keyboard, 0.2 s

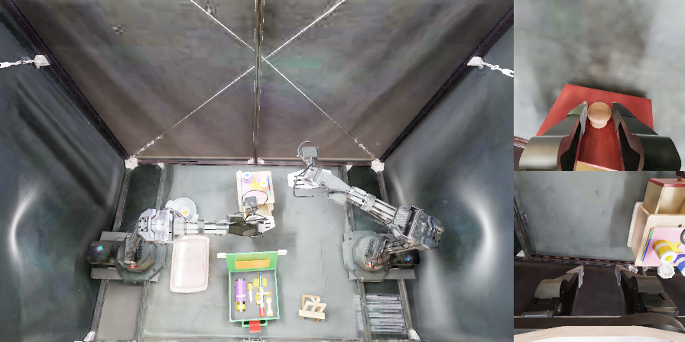R 199 998 439, -4 93 37, -99 0 -10, 42. L 33 1187 324, 15 91 38, -97 21 -13, 23. Camera 1248, 2 90 43, 100 -2 0

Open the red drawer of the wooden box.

R> x1 L> f1 s6 x23
